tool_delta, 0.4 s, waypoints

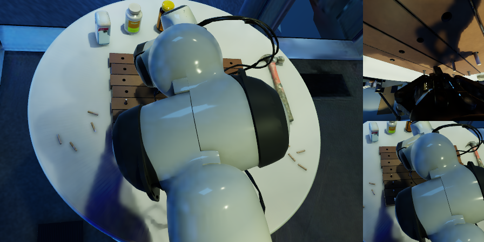R 286 808 474, 54 71 -46, 65 1 76, 4. Camera 850, 19 85 49, 98 -21 0

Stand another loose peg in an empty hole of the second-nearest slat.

R502501502499500500514
